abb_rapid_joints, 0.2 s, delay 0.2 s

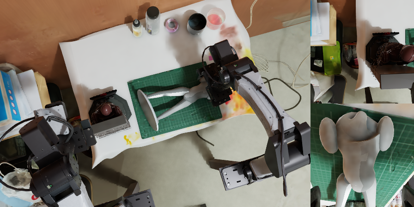R joints 6 98 71 -59 -16 88, 311 -149 94, 4 28 -96, -99 -14 -8, 85. L joints 14 78 98 -83 6 12, 278 281 311, 47 0 -88, 1 -100 0, 98. Camera 162 79 1157, 14 -5 -99, -28 -96 1
T_ROB_R: MoveAbsJ [6.4,97.9,70.8,-58.8,-16.2,88.0], vmax, fine, tool0;
T_ROB_R: g_MoveTo 85.4;
T_ROB_L: MoveAbsJ [13.9,77.6,97.7,-83.0,6.4,11.8], vmax, fine, tool0;
T_ROB_L: g_MoveTo 98.2;

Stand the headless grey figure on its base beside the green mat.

T_ROB_R: MoveAbsJ [8.8,98.2,67.3,-52.9,-14.9,90.5], vmax, fine, tool0;
T_ROB_R: g_MoveTo 85.2;
